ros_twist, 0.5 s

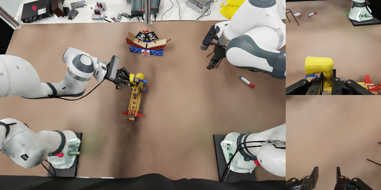R 398 -326 290, 0 0 -100, 84 -55 0, 38. L 323 95 218, -14 -78 -61, -99 17 1, 17. Camera 10 0 946, 31 4 -95, 1 -100 -4

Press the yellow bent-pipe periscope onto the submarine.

right_twist: {linear: {x: 0.000, y: 0.000, z: 0.000}, angular: {x: 0.00, y: 0.00, z: 0.00}}
right_gripper: {position: 0.038}
left_twist: {linear: {x: 0.000, y: 0.000, z: 0.001}, angular: {x: 0.00, y: 0.00, z: 0.00}}
left_gripper: {position: 0.000}
